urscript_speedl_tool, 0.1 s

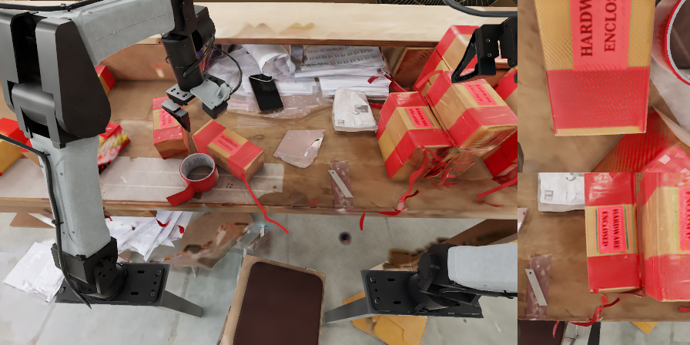R 365 240 344, 0 89 46, 100 1 -2, 98. L -149 429 461, 6 100 -7, -61 -2 -79, 98. Camera 553, -1 83 56, 100 1 0

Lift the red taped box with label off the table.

speedl(in_tool([0.000, 0.000, 0.000, 0.00, 0.00, 0.00]), a=5) # right
rq_move(0) # right
speedl(in_tool([-0.003, -0.017, 0.096, 0.00, 0.00, 0.00]), a=5) # left
rq_move(0) # left
